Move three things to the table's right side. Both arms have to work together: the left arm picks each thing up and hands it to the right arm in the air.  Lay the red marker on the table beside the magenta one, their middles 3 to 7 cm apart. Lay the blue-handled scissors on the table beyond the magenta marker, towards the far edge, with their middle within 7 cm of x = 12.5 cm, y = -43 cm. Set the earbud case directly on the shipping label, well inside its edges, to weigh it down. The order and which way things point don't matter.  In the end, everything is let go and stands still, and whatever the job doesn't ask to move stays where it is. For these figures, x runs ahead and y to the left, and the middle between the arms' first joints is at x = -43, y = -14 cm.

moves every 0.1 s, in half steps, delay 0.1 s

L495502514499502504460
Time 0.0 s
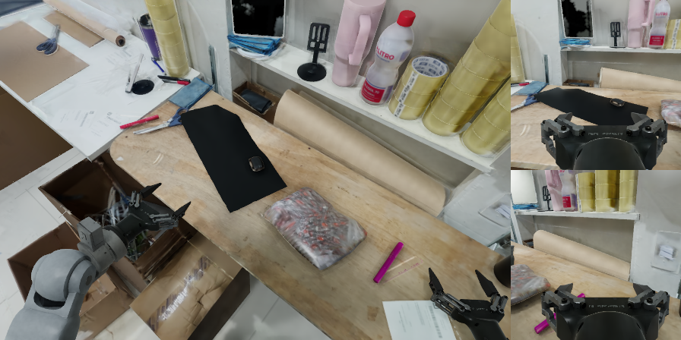C555 R604671302504529596600502495102e571675150 L444668350555526579583496444102e380674209

L488504527496504507460
L474508558491508516460e414448586
L463512583489510523469e391416620
L448518605485510530481
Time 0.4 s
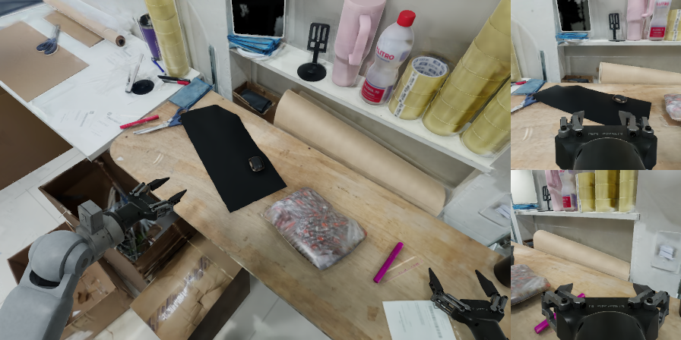C555 R604671302504529596600502495102e571675150 L441668361556536574579503439053e369665224

L444524612483512530491
L440520619484512532500e432350650
L438524620483512533500e451322646
L435526620481512535500
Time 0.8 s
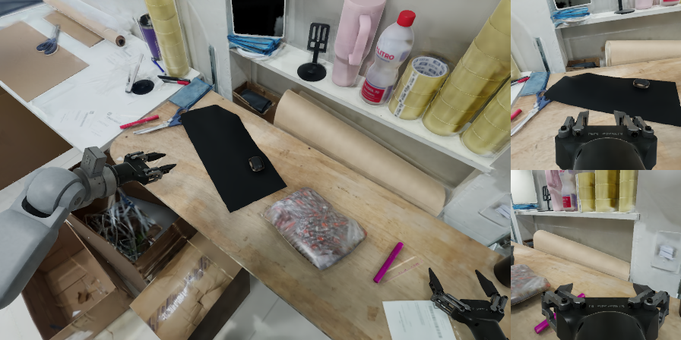C555 R604671302504529596600502495102e571675150 L432672383553557563570513429045e356637254

L433526618481510532500
L431522621483510533500
L428524621483510536500
L425522624486510536500
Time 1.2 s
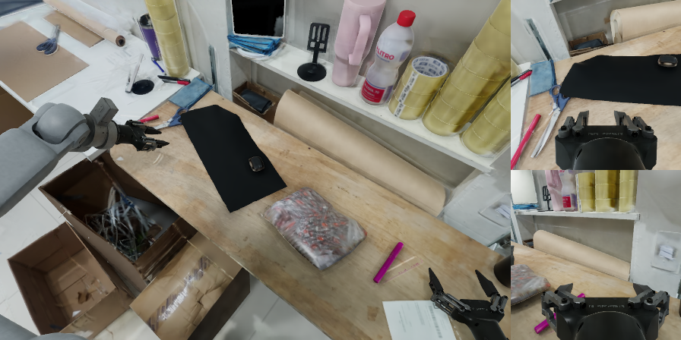C555 R604671302504529596600502495102e571675150 L423676406544576548557517420045e365603285

L425520624486510536500
L432524611488506530500
L443526600492504523500
L457536569496500516500
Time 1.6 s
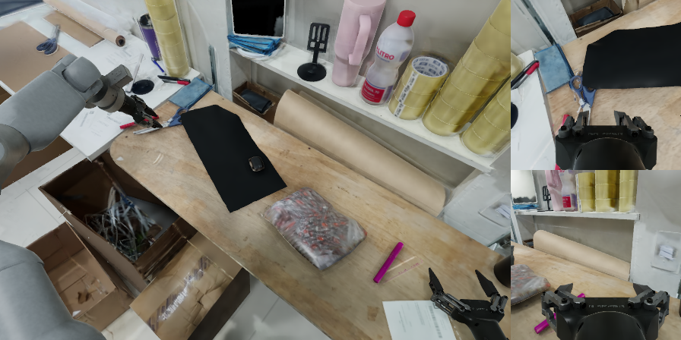C555 R604671302504529596600502495102e571675150 L414683426531588535545519413045e389594309

L473538549499498510500
L488530524
L495522514
L496506507
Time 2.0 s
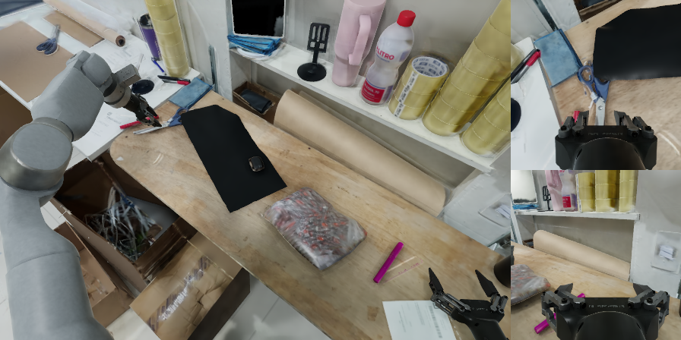C555 R604671302504529596600502495102e571675150 L411690432527590535545520413045e400602318

hold
L500496503
hold
hold
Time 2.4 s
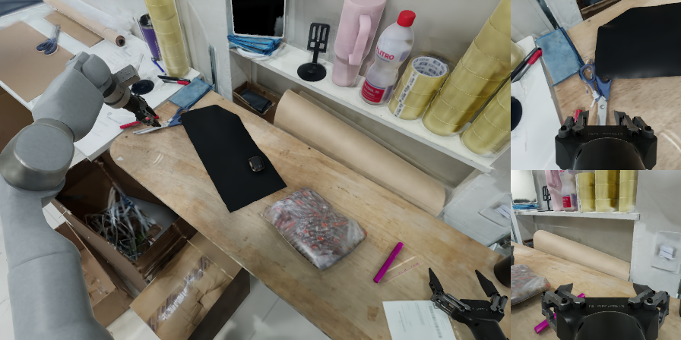C555 R604671302504529596600502495102e571675150 L411690432527590535545520413045e400603319

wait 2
L504506501
L506512503
L504512501
L501510501503500500500
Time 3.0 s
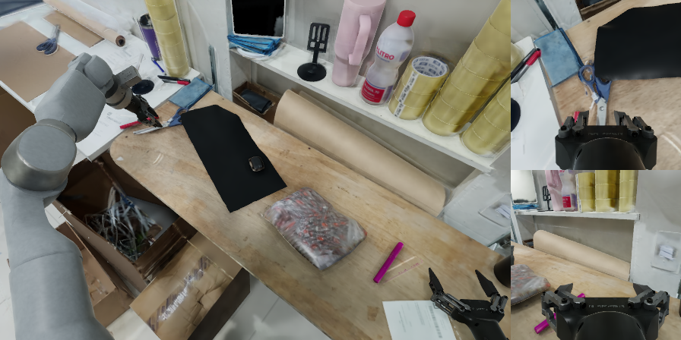C555 R604671302504529596600502495102e571675150 L412692432527590535545520413045e401603319

L503512503
L504514498
L504512501
L504512501
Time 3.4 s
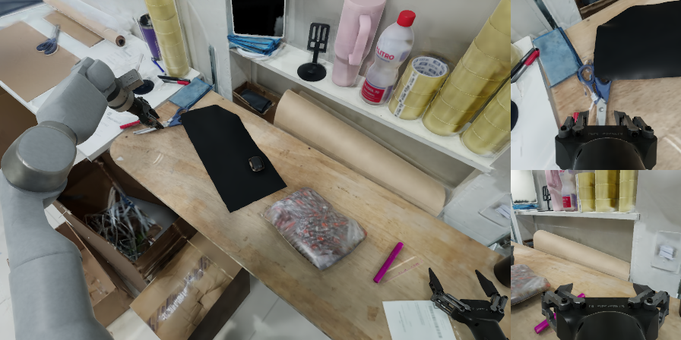C555 R604671302504529596600502495102e571675150 L413694433528589536545521413045e401604319

L504510501
L503512503
L504512504
L502510504
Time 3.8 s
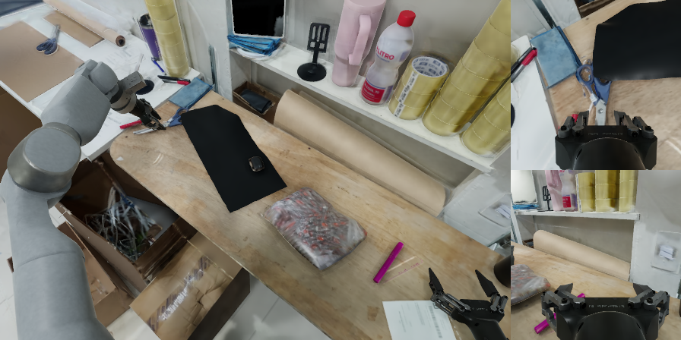C555 R604671302504529596600502495102e571675150 L414696434528589536545521413045e402606320

L500508503
L502510504
L502510504
L502510504
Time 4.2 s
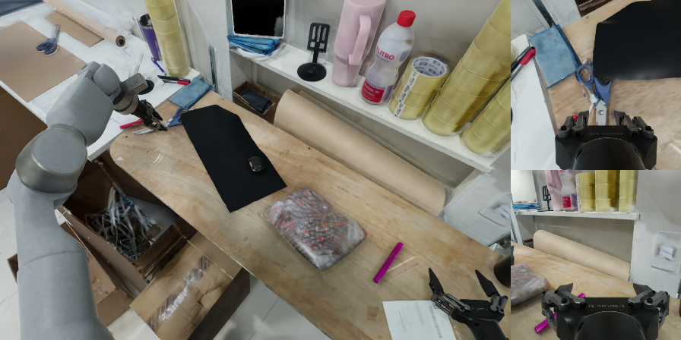C555 R604671302504529596600502495102e571675150 L414698435528589536545521413045e403608321

L502508504
L500500500
L500500500
hold
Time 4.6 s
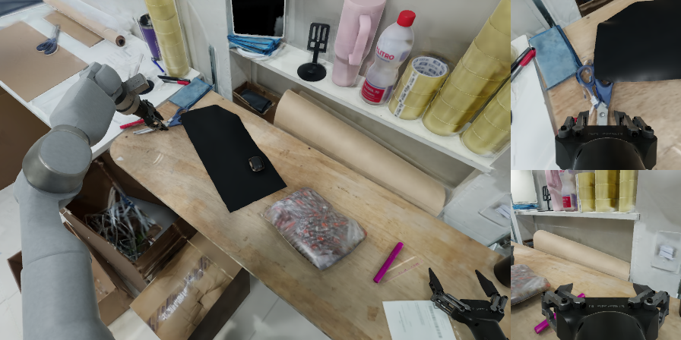C555 R604671302504529596600502495102e571675150 L415698435528589536545521413045e404609321

hold
hold
hold
L497504497500500500483
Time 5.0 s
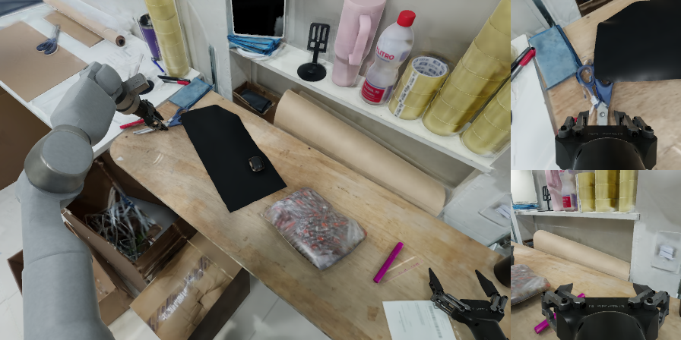C555 R604671302504529596600502495102e571674150 L414698435527589536545521413045e404609321

L498506496500500500483
Re523468481 L497506494500500500460
Re530458476 L496506496499500501467
R497508497 L496504496499498501479
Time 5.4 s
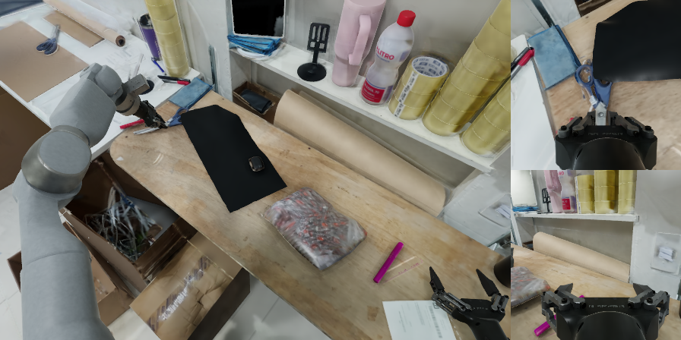C555 R604671302504529596600502495102e572672148 L415699435528589536545521413020e404609321

L496504499500498500480
L497502497500500500480
L496500496
Re528462482 L487498491
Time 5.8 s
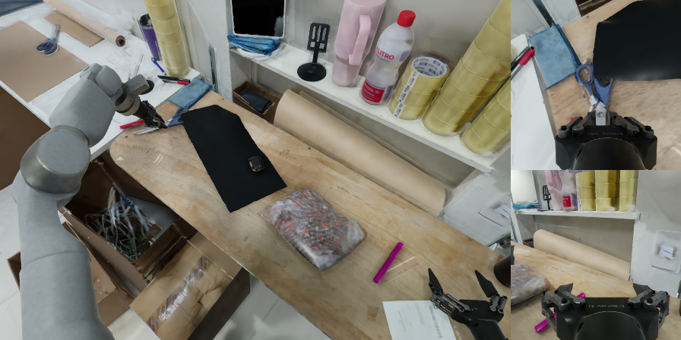C555 R604671302504529595600502495102e574670147 L415699435528589536545521414020e402608320

Re532456481 L481494485
R499504499 L472490480
L471486476
R501486501e525466491 L468488473
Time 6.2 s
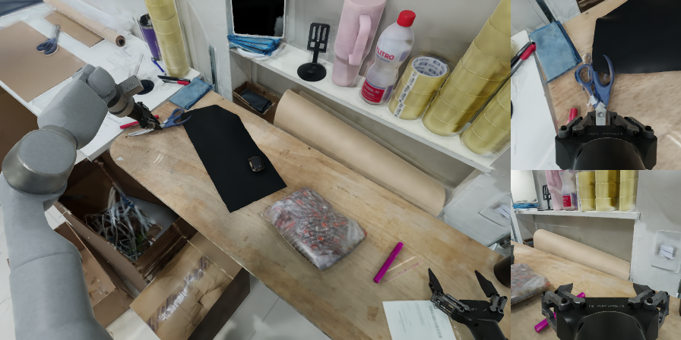C555 R604671302504530595600502495102e578665145 L409697431527589536545521414020e397605317

R501476501e532458489 L468488473
R490460505500496500461 L468486473
R482444511500494503461 L469482474
R456434527500486508471e569458517 L475466477
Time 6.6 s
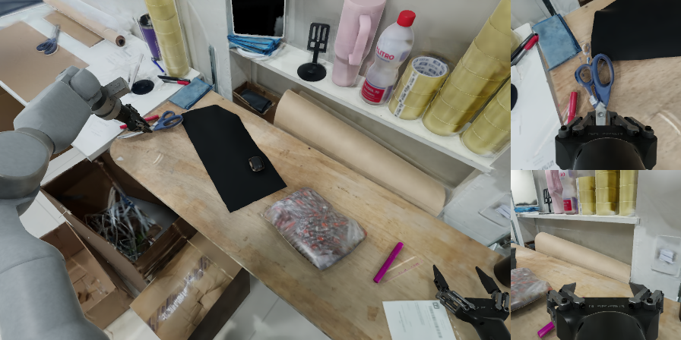C555 R603664303502530595600504497073e584660146 L402694426527589536546521414020e390600312

R434434542499478513490e593442529 L482452478
R410452553496470516500 L502436474498500493490
R399456561498466520500 L519430468497500486490
R393462564498464523500e614410577 L548432457495500473490
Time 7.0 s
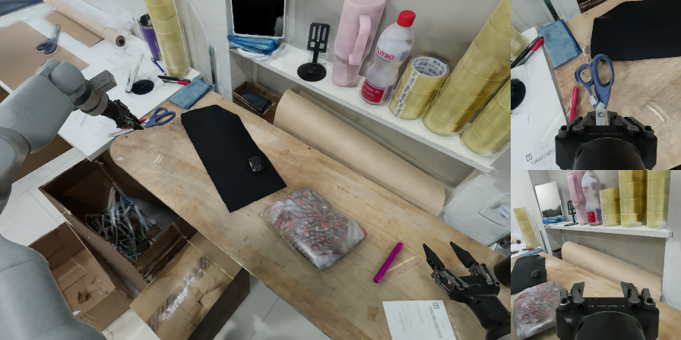C555 R585652312479529593597517517064e601650155 L402682420531588535547518413020e384595306

R395464566496466521500e616380587 L572438447493502463490
R396474564492466520500 L591442437491502456490
R396470564495466520500 L600438437491500454490
R400470566495466520500 L602440434493502452490
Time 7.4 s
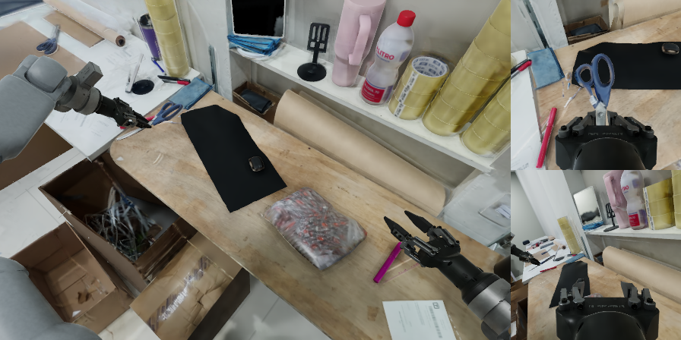C555 R562642325450523584585533541064e620626176 L418670409556577530550498413020e375595298

R400478566492466520500 L604440433493502452490
R402482567492466520500 L604442430491502454490
R398486569492466520500 L604440430491504454490
R399482573494468519500 L604438430491504454490
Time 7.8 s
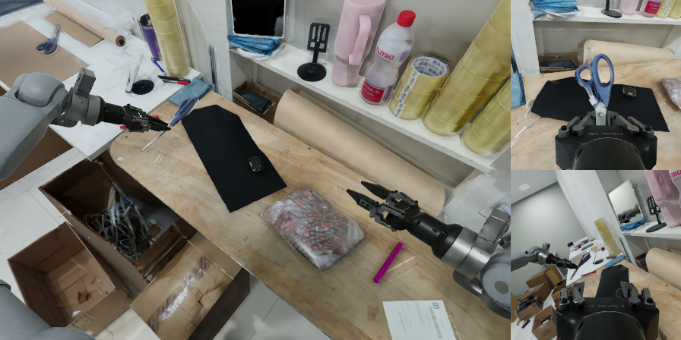C555 R540633337426514566564548561064e626595207 L438658395579555526545476414020e366601288

R396478573495468520500 L601440433491502454490
R395476574495468523500 L601440430493502452490
R394474576495468523500 L601442427491502454490
R399478573495470520500 L602442426491502454490
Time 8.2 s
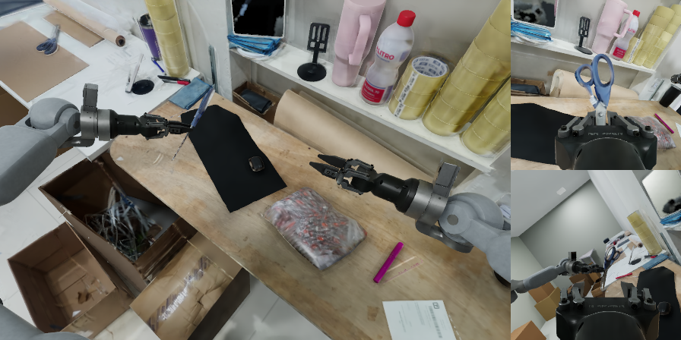C555 R519625349410503544538557573064e618588238 L457645383593527524534457416020e360608281

R406478568496474519500 L604440424491504454490
R434488553496484516500 L601444424491504454490
R453496538496490510500 L599444426491504454490
R477506525497496506500 L592450428490504458490
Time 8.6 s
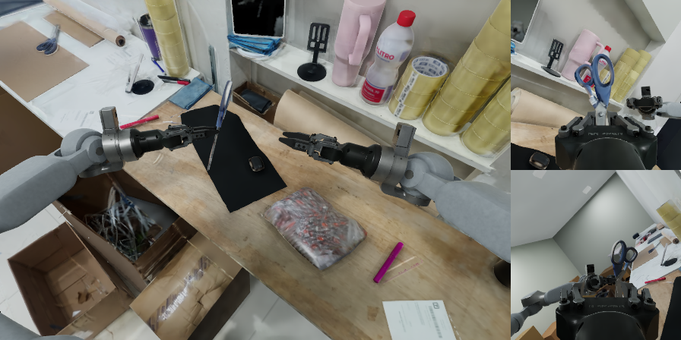C555 R506621357405494530520562576064e610591257 L477631369597494523515444419020e358611278

R486508515 L585458432490504464490
R493510510 L563470450495502473490
R492508509 L543484466497502483490
R492508509 L518492484497502492490
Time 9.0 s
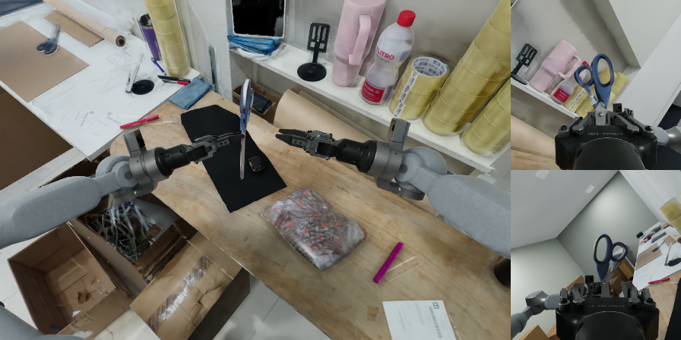C555 R505620358405493529519561577064e608592260 L489625360594475523503438421020e360610281

R492508509 L508498491
R493508504
R497504503
hold
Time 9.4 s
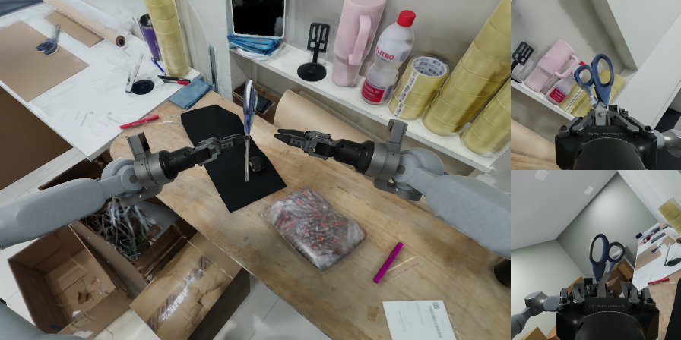C555 R504621359405493530519562576064e608592261 L490625359594474522501438422020e361610282

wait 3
R485500505
R472498509
R448496515503500497500
R434496521
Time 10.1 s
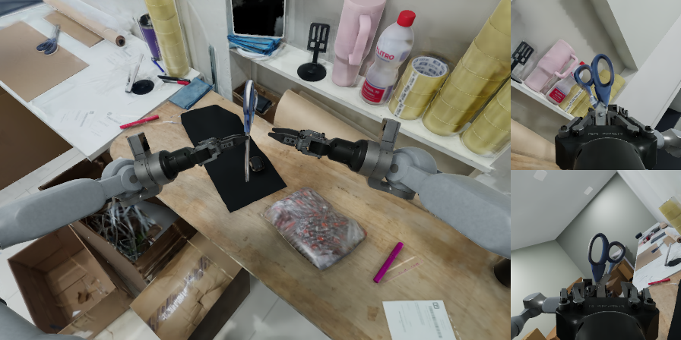C555 R499621361405494531520562576064e605592264 L490625359594474522501438422020e361610282

R435494516
R448498515503498500500
R471498511
R483500506
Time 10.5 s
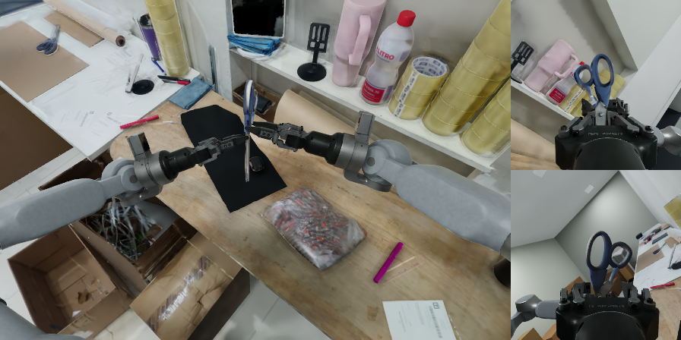C555 R488620364405493529520560577064e601592269 L490625359594474522501438422020e361610282

R494500503500502500460
R497500500500500500460
R500500497500500500460
R500500500500500500460
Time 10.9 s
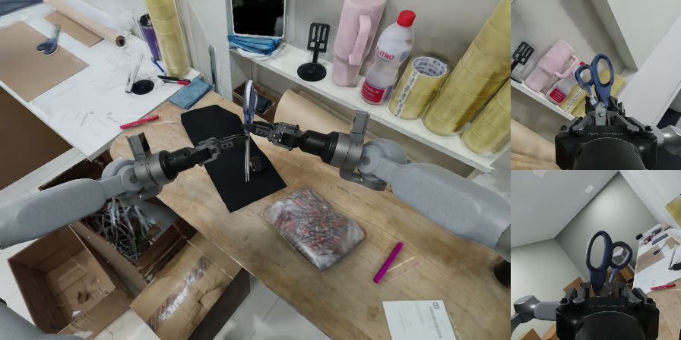C555 R487620365405493530520560577041e600592270 L490625359594474522501438422020e361610282

R500500500500500500460
R501500499500500500460
L500500500500500500524
L500500500500500500524
